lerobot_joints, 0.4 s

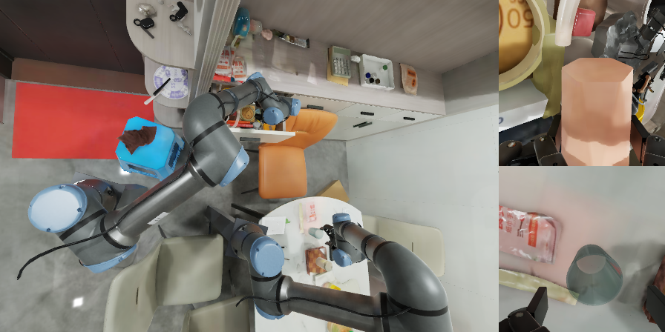R joints -152 -125 -122 -23 90 -13, 113 -804 113, 0 0 -100, -77 -64 0, 87. L joints -124 -161 -48 -83 133 113, 666 -79 133, 15 71 -68, -45 66 59, 61. Camera 143 60 1086, 19 -30 -94, 29 -89 34
{"right_j1.pos": -151.9, "right_j2.pos": -125.2, "right_j3.pos": -122.2, "right_j4.pos": -22.9, "right_j5.pos": 90.1, "right_j6.pos": -12.7, "right_grip.pos": 99, "left_j1.pos": -123.6, "left_j2.pos": -160.5, "left_j3.pos": -47.7, "left_j4.pos": -83.4, "left_j5.pos": 132.5, "left_j6.pos": 113.3, "left_grip.pos": 70}

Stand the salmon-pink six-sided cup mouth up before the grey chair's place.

{"right_j1.pos": -151.9, "right_j2.pos": -125.2, "right_j3.pos": -122.2, "right_j4.pos": -22.9, "right_j5.pos": 90.1, "right_j6.pos": -12.7, "right_grip.pos": 100, "left_j1.pos": -124.1, "left_j2.pos": -160.1, "left_j3.pos": -47.2, "left_j4.pos": -84.2, "left_j5.pos": 132.5, "left_j6.pos": 112.9, "left_grip.pos": 46}
